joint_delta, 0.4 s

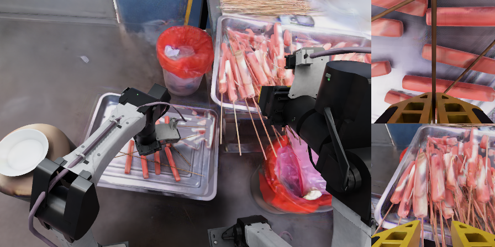R joints 0 65 109 -76 3 2, 247 -238 636, 86 -5 -52, -6 -100 0, 27. L joints -33 108 93 -77 1 45, 289 40 314, -3 1 -100, -98 -21 2, 1. Camera -3 4 996, 47 -12 -87, -14 -99 6

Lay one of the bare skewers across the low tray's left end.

R500500500500500500501 L501499513496498495499
